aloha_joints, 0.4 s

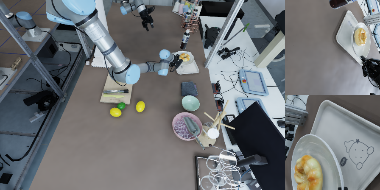R joints 40 -43 50 -16 99 117, 682 -67 62, 48 51 -71, -49 -51 -70, 6. L joints -26 -96 -119 -139 -86 -119, 412 188 223, 49 -51 -71, 49 -51 70, 88. Camera 428 -1129 1017, -3 57 -82, 100 8 1
[-0.460, -1.667, -2.073, -2.420, -1.499, -2.084, 1.00, 0.692, -0.757, 0.872, -0.278, 1.735, 2.036, 0.07]

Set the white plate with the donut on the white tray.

[-0.460, -1.667, -2.073, -2.420, -1.499, -2.084, 1.00, 0.722, -0.718, 0.792, -0.236, 1.767, 2.028, 0.00]
